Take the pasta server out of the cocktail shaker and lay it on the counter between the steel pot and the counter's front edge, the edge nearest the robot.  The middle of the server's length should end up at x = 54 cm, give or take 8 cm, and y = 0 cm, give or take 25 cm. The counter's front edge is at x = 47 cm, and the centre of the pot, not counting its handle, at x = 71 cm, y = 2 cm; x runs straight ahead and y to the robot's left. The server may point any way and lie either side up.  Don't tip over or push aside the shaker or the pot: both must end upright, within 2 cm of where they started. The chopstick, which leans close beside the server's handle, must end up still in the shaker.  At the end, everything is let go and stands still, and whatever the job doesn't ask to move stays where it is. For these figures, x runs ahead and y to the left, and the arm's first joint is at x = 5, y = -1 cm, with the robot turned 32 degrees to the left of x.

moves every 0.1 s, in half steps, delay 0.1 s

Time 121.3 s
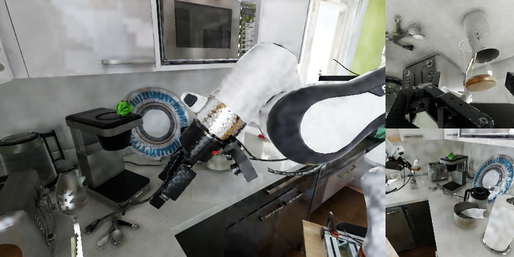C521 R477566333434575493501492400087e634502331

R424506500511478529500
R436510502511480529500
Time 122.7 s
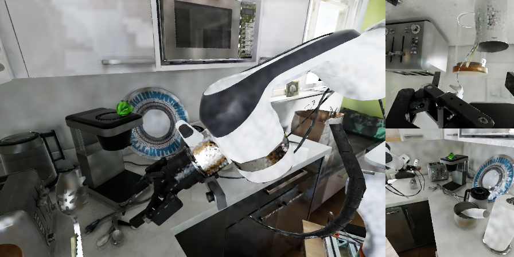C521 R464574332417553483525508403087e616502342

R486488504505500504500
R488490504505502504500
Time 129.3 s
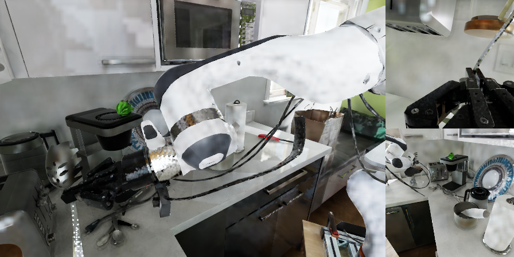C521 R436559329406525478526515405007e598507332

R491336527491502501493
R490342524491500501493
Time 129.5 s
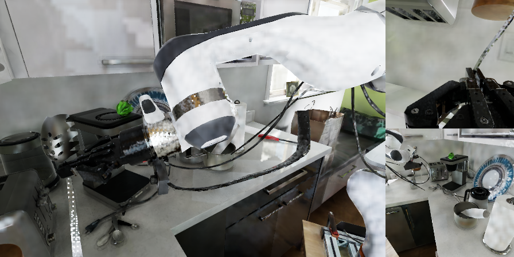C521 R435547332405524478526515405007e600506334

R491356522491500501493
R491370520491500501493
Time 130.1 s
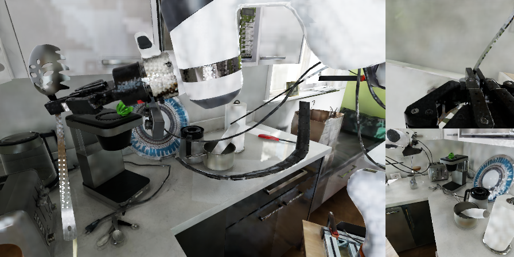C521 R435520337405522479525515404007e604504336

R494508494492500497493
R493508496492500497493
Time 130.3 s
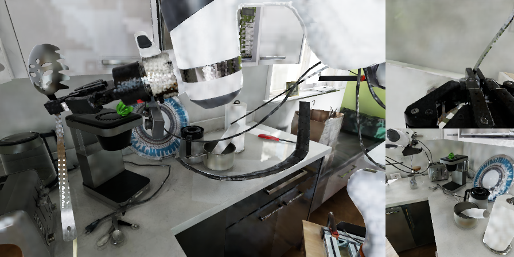C521 R435520337405522479525515404007e604504336

R493508496
R494506498
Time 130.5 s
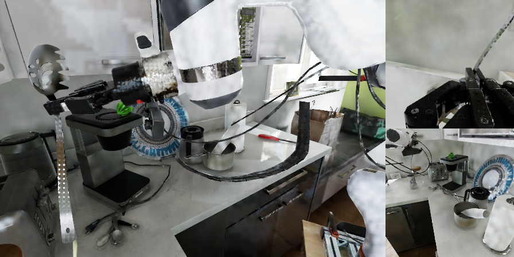C521 R435520337405523479525513404007e604504336

R495504496
R497500497
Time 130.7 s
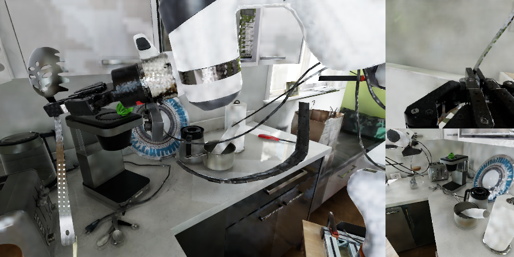C521 R434521336405523479524512404007e604505335

R497496497
R499494497
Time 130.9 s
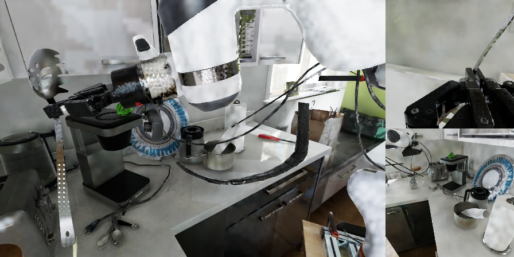C521 R434522336405523479524512404007e604505335

R498494499
R498496499
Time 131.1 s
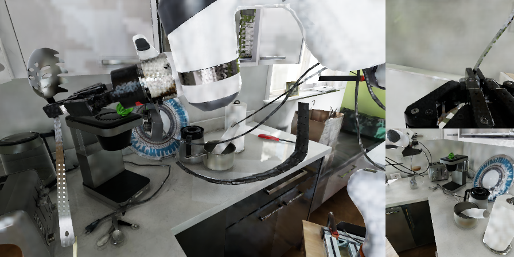C521 R434521336405523479524512404007e604505335

hold
hold
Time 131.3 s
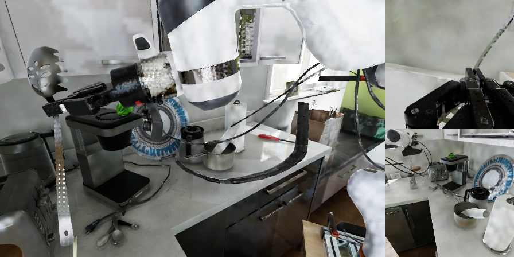C521 R434521336405523478525511404007e604505335

hold
hold
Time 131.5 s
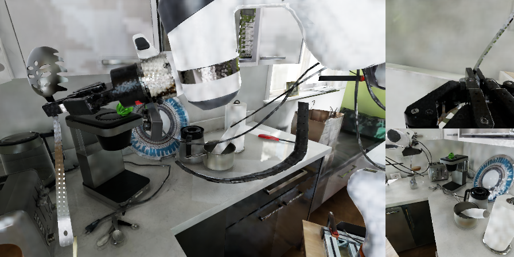C521 R434521336405523478525511404007e604505335

R521496520503500499493
R543490542505500497493
R544488540505498497493
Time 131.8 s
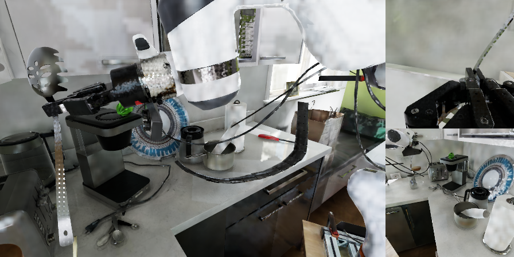C521 R434521337405523479524511404007e604505336

R565496547515498488493
R580508550523498476493
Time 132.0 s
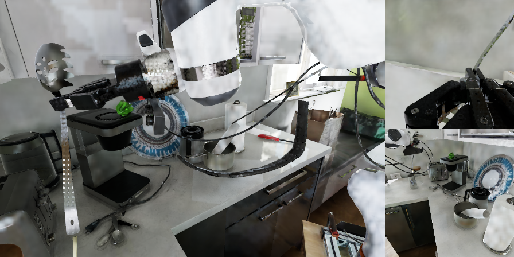C521 R436518342405524480524514404007e606504337

R577516540523498476493
R587526544523498474493
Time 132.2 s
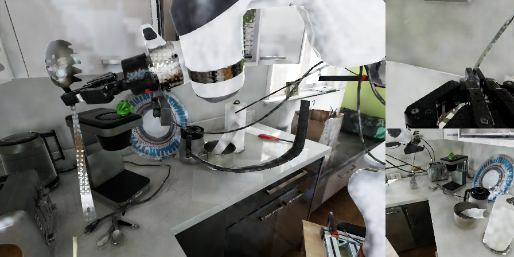C521 R438518346406529482524518405007e608504338

R592534546524500472493
R590536545524500472493
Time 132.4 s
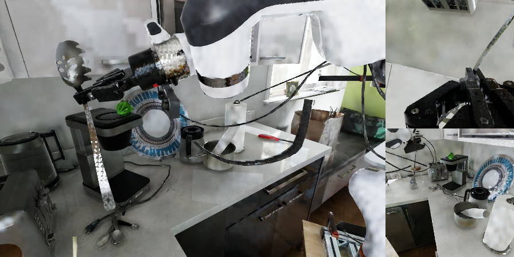C521 R443519351408537485525523406007e613503340

R594542546524500472493
R594544546525500475493
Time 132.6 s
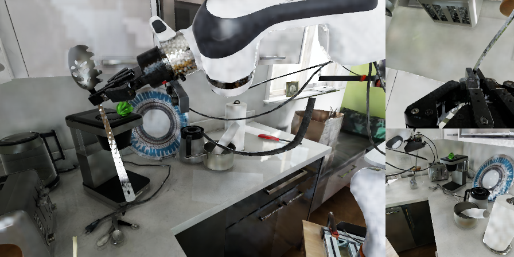C521 R447521355410543487526526407007e616502341

R594548548525500475493
R594550548525502475493
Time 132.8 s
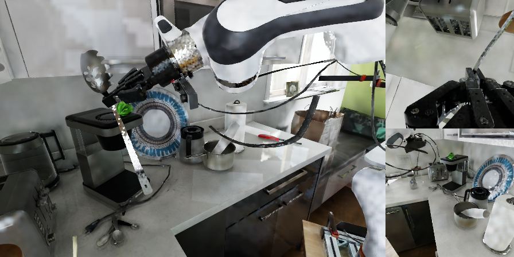C521 R452523359413549490528530409007e620502342

R594554548525502475493
R592554547527502475493
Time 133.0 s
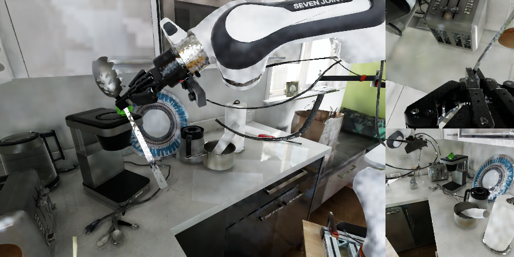C521 R458527365417556495529535411007e624502342

R574542531519500481493
R572544530518500483493
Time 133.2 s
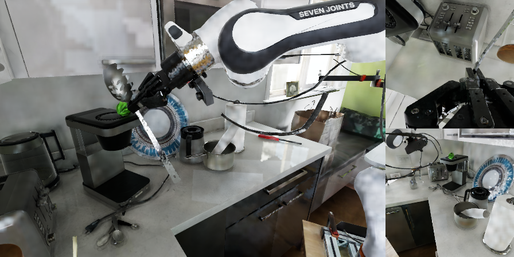C521 R462530369420560498531538413007e626502342

R573548533521500482493
R579556541524500478493
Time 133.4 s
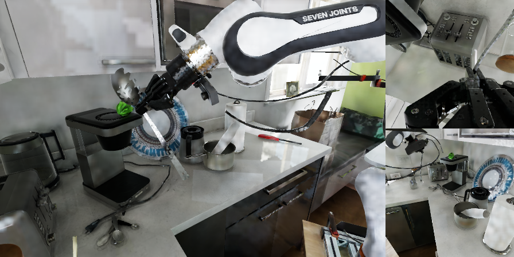C521 R465532372422563500532540414007e628502342

R566546528518500485493
R566546528518502485493
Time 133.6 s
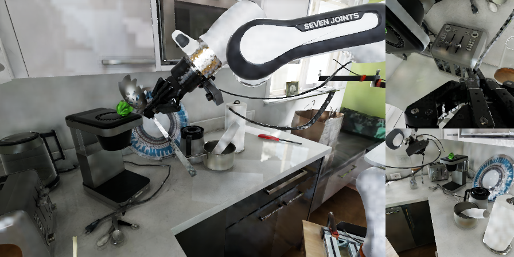C521 R469536376426567504534543416007e630502341

R570552532520500484493
R576560538525500481493
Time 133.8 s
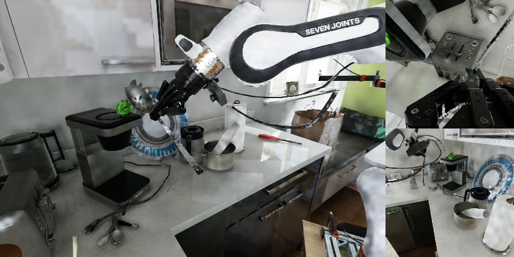C521 R472539379428569507535544418007e631502341

R565546526520500485493
R565548526520500485493
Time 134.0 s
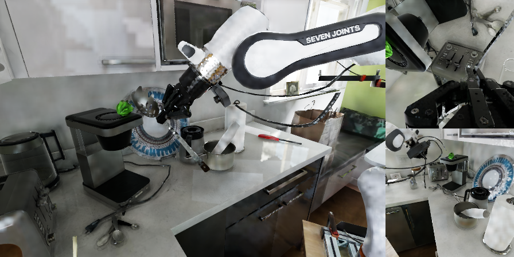C521 R477544384432573512537548420007e633502340

R567552527520500484493
R573562535523500480493
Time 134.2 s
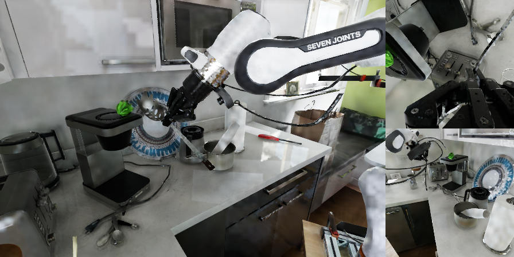C521 R479546385434574514538549421007e634502340

R561550525520500485493
R561552525520500485493
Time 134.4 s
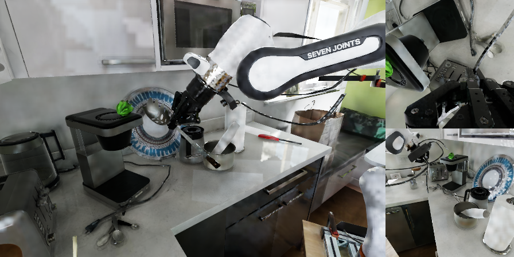C521 R483550389438576518540551424007e635502339

R563554525520498484493
R570562532523500482493
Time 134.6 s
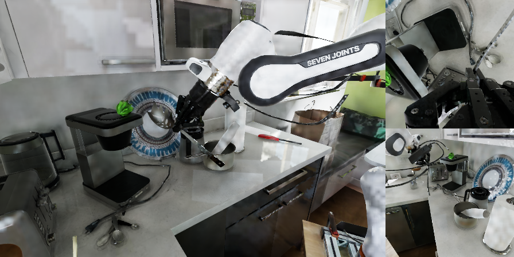C521 R486553392441578521542552425007e635502339

R558550521520498485493
R558552521520498485493
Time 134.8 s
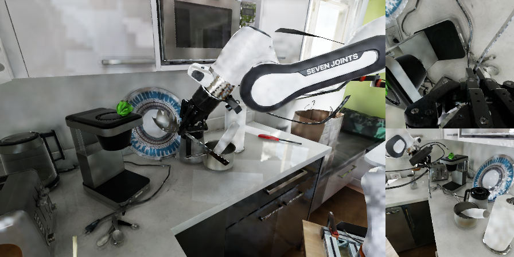C521 R490558396445579525544553428007e636502338

R558556523521498486493
R564564530525498483493
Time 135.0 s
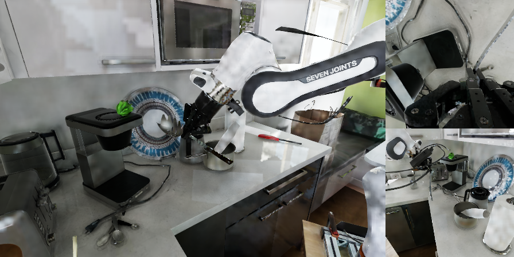C521 R494562399449581529547554430007e636502337

R552550520521500488493
R549554518521500488493
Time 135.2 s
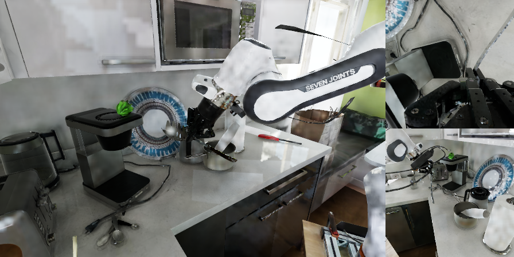C521 R498567403454582533549555433007e636502336

R547556518523498489493
R551566525523498487493
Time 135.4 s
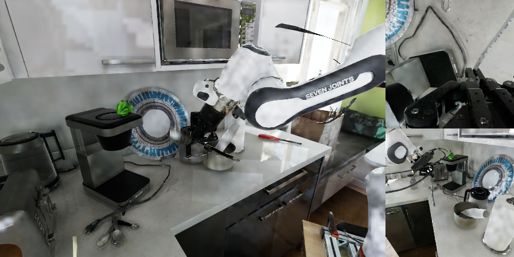C521 R501571405457583537551556435007e636502335

R539552515520498492493
R537556516520498492493
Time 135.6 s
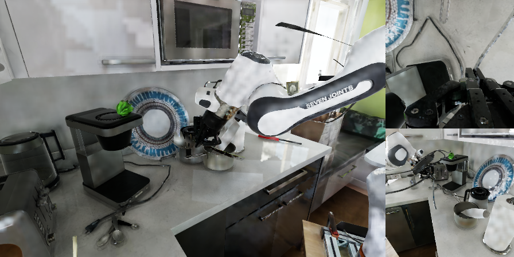C521 R505576408461583541553556437007e636502335

R534562518522496491493
R537574523525496487493
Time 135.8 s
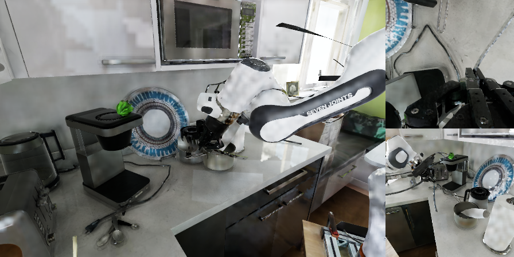C521 R507578409464582544555557438007e635502334

R527560513520496492493
R525566513520496490493
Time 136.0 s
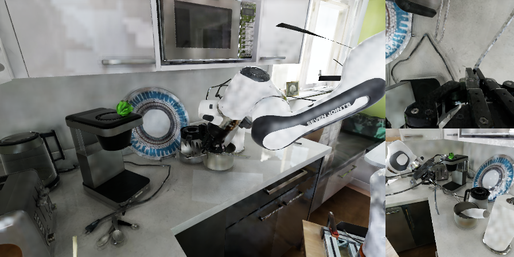C521 R510585413469581549557558442007e633502333

R525568513521496488493
R530578518524496485493
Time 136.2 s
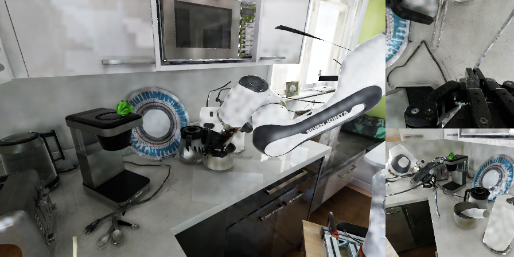C521 R512587415471580552559558443007e632502333

R520562509518494491493
R519568506518494491493
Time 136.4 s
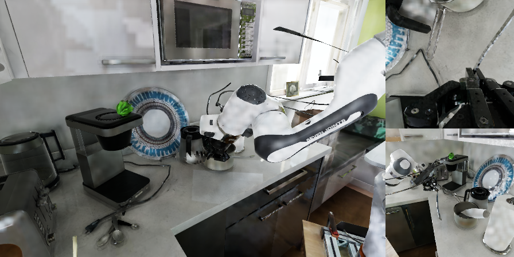C521 R515593417476579557561558446007e629502333

R519572506519494487493
R523584508522494484493
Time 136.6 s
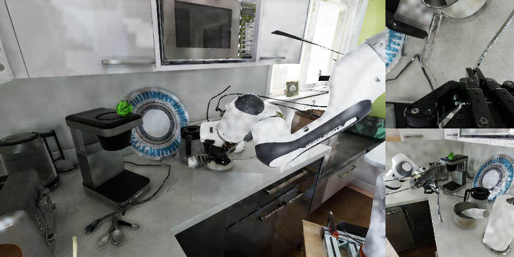C521 R517597419478577560563558449007e626502334

R515570501516494489493
R515574499511494493493
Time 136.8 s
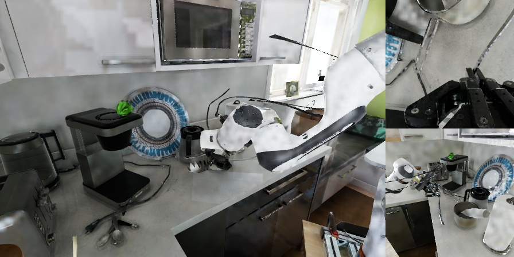C521 R519604421482574565567557452007e622502336

R515578501508496496493
R516582501507496498493
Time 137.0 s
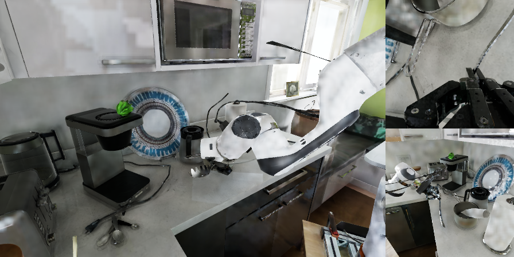C521 R520609423484573567567557453007e619502338

R512570496503494499493
R506566489500494500493
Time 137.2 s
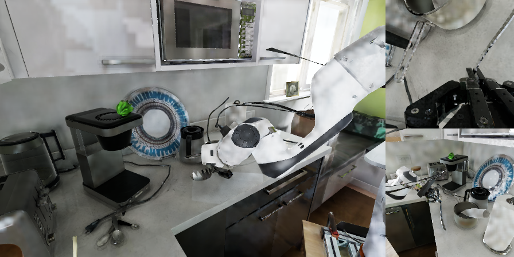C521 R522615425486572568568557454007e616502340

R501558485499492504493
R495550484501492504493
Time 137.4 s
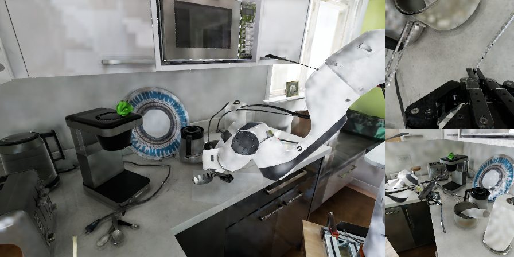C521 R523618425486572568568557454007e615503342

R493546483499490504493
R492540480499490504493
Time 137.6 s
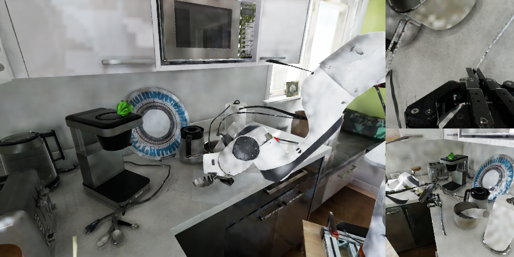C521 R523621425486572568568557454007e613503344

R489528482499490504493
R489524482498492506493
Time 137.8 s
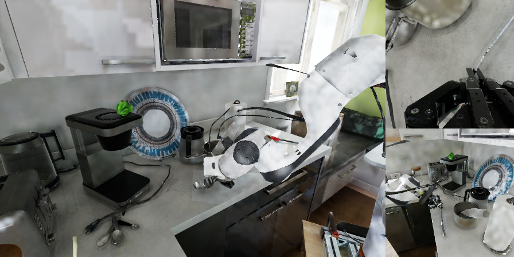C521 R524624426486572569568557454007e612503345

R487520481496492505493
R488522479497492503493
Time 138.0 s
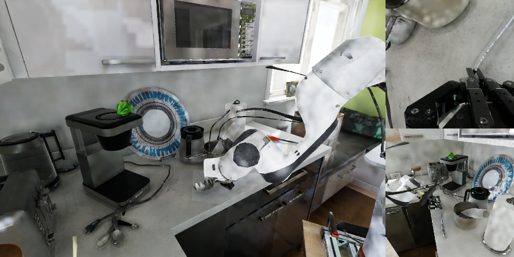C521 R524626426486571569568557454007e610504346

R488524479497490503493
R490522480499490504493
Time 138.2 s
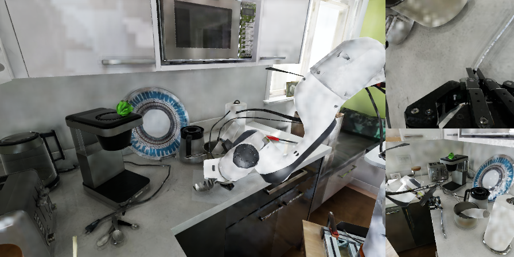C521 R524627426486572568568557454007e610504347

R490518480499490504493
R490512480497492503493
